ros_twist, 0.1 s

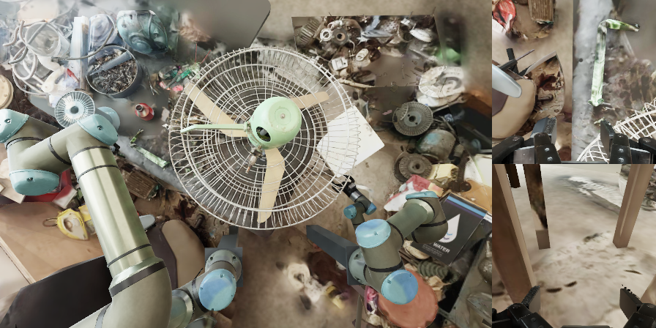R 401 -439 -579, 70 42 -58, 52 -86 1, 87. L 430 649 229, -16 -27 -95, 86 -51 0, 52. Camera 340 212 1006, 10 -1 -99, -2 -100 1

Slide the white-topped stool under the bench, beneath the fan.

right_twist: {linear: {x: 0.101, y: -0.145, z: 0.028}, angular: {x: 0.02, y: -0.04, z: -0.68}}
right_gripper: {position: 0.088}
left_twist: {linear: {x: 0.000, y: 0.000, z: 0.000}, angular: {x: 0.00, y: 0.00, z: 0.00}}
left_gripper: {position: 0.052}
